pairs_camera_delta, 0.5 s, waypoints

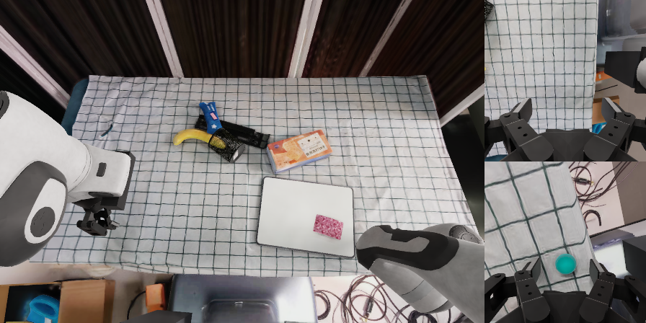R 413 279 786, 2 40 92, -32 87 -38, 62. L -256 85 560, 2 41 91, -5 91 -41, 85. Camera 857, -1 -40 -92

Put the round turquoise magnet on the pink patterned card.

R: position x=+0 y=+0 z=+0 rotation rx=+0.1 ry=+0.0 rz=-0.1 grip=-43 | L: position x=+0 y=+0 z=+0
